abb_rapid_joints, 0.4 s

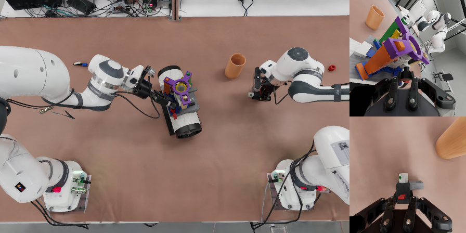R joints -78 59 76 -145 -80 123 -20, 406 -446 35, -1 2 -100, 99 -13 -1, 37. L joints -44 6 -1 -138 -92 125 80, 274 27 222, -29 -85 -44, -61 -19 77, 32. Camera -87 14 1038, 35 0 -94, -1 -100 0
T_ROB_R: MoveAbsJ [-77.6,58.6,76.3,-145.3,-80.3,123.0,-19.9], vmax, fine, tool0;
T_ROB_R: g_MoveTo 36.8;
T_ROB_L: MoveAbsJ [-43.5,5.5,-0.9,-137.9,-92.2,125.2,80.1], vmax, fine, tool0;
T_ROB_L: g_MoveTo 31.5;

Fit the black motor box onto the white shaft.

T_ROB_R: MoveAbsJ [-79.6,57.4,86.9,-147.3,-73.2,117.9,-21.6], vmax, fine, tool0;
T_ROB_R: g_MoveTo 0.2;
T_ROB_L: g_MoveTo 0.0;
